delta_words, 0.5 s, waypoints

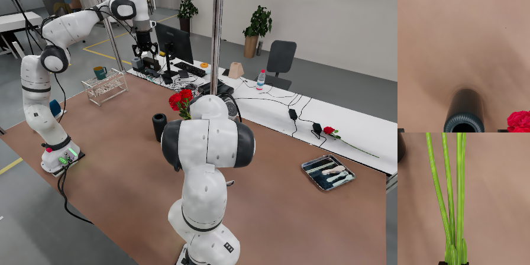R 33 782 825, -28 82 49, 86 0 51, 11. L -307 493 1128, -1 100 -1, 95 1 32, 68. Camera 1000, 0 69 72, 100 1 0

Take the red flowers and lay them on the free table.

R right 105 down 28 near 126 cw 1 tipleft 1 close 11 L left 5 up 1 away 2 tipaway 1 cw 1 close 1
